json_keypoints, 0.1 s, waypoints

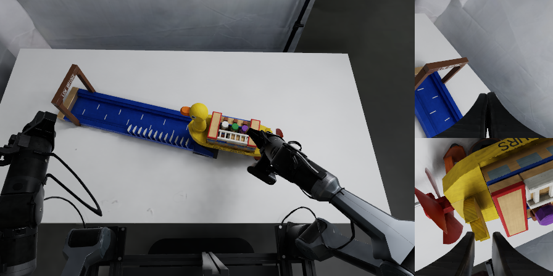R 268 -195 161, 54 -6 -84, 48 84 25, 15. L 246 349 356, 93 22 -31, 37 -65 67, 0. Camera -6 2 851, 38 -2 -92, -1 -100 2
{"right": {"points": [203.3, -187.1, 262.0, 259.9, -209.8, 157.1, 276.9, -180.1, 165.8]}, "left": {"points": [134.8, 322.6, 392.5, 249.7, 342.1, 362.2, 242.2, 355.0, 348.9]}}

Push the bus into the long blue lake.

{"right": {"points": [210.4, -189.5, 271.4, 260.1, -204.3, 161.8, 281.9, -180.2, 173.9]}, "left": {"points": [135.2, 322.9, 392.6, 250.0, 342.4, 361.9, 242.4, 355.4, 348.6]}}
